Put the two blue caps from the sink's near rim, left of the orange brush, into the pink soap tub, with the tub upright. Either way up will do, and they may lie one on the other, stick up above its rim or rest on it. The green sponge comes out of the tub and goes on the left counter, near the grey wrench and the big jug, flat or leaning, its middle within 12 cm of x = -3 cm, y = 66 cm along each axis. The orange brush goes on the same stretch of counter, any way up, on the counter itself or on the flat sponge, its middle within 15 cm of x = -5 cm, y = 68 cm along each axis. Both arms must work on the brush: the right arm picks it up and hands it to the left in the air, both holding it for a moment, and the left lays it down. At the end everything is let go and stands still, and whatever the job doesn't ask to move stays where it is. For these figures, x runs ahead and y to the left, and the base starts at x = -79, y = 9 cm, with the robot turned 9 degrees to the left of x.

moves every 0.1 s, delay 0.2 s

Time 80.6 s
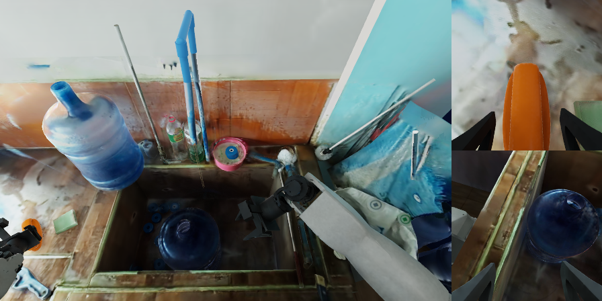C552 R503662306432570477467499594058e607635234 L305703318451559564579500561059e366600208 E500553

L501503499
hold
hold
hold
hold
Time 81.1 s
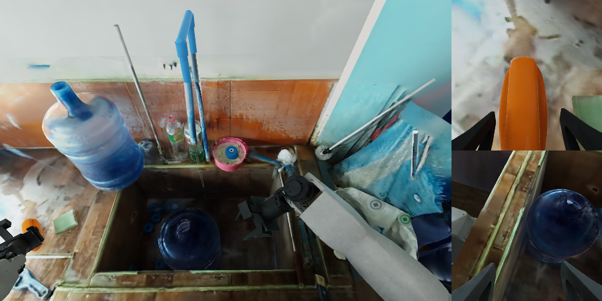C552 R503662306432570477467499594058e607635234 L307705317452560563579500561059e366599207 E500553

L503494496
L506486492
L509480487
L503478490
L503477490
L505483491
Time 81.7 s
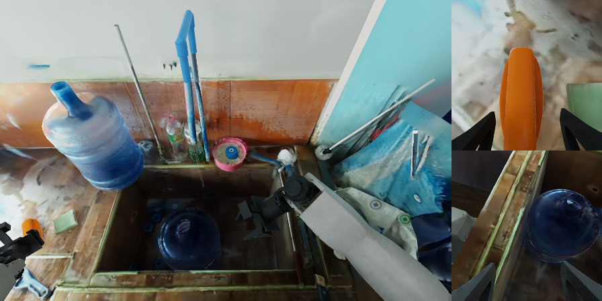C552 R503662306432570477467499594058e607635234 L310701312452561563580500560059e362593203 E500553

L509482491
L506485491
L504483489
L506484492
L506482494
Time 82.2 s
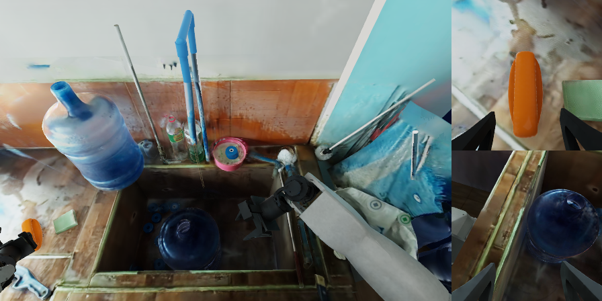C552 R503662306432570477467499594058e607635234 L313693307452561563579500561059e357581200 E500553

L505484493e491475501
L503491495e495485500
L502498496
L502503497
hold
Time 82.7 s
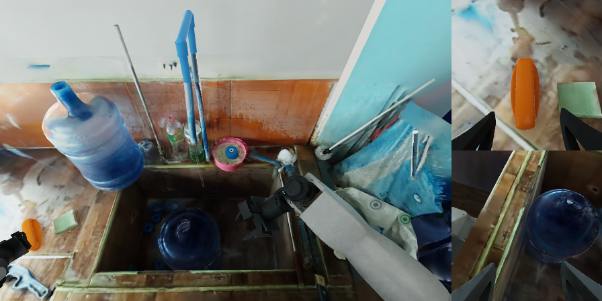C552 R503662306432570477467499594058e607635234 L314686305452560563580501560059e353571201 E500553

hold
hold
hold
hold
hold
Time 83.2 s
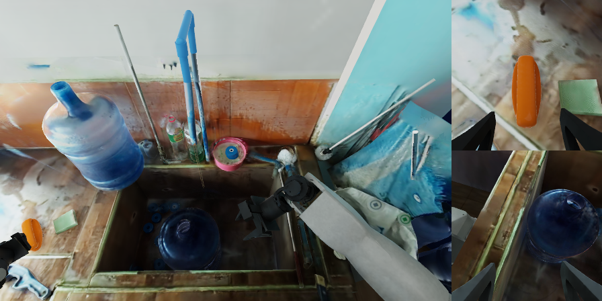C552 R503662306432570477467499594058e607635234 L315687305452561563580501560059e353571201 E500553

hold
hold
hold
hold
hold
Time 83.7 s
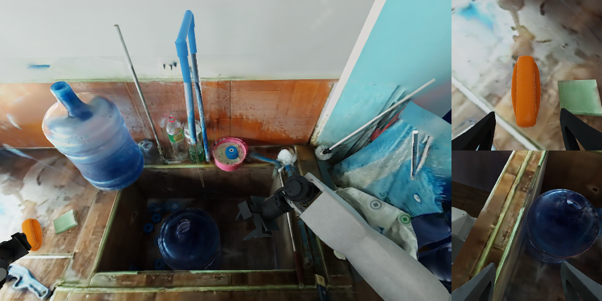C552 R503662306432570477467499594058e607635234 L315686305452561563580501560059e353571201 E500553

hold
hold
hold
hold
hold
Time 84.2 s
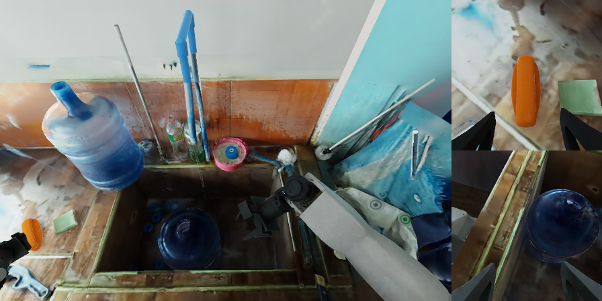C552 R503662306432570477467499594058e607635234 L315686305452560563580501560059e353571201 E500553

done
